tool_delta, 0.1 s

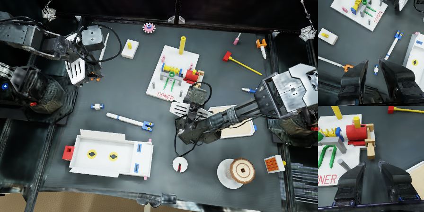R 145 777 349, 25 50 83, 95 2 -31, 27. L -177 592 354, 51 85 14, 26 0 -97, 19. Camera 802, 1 93 38, 100 -1 0

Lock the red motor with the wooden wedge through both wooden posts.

R497498494501499500501 L500500500500500500501
